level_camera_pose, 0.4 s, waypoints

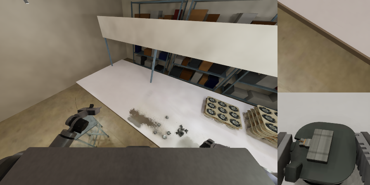R 726 871 -56, 52 56 -65, -82 9 -57, 33. L -421 672 430, 1 66 76, 100 -1 -1, 78. Base. Camera 918, 0 72 69, 100 -1 0
R681718236552556435418509443033 L395668357501566576600499499078 B500500500

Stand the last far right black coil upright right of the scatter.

R681721236552556435419509443000 L395668357502565576600499498077
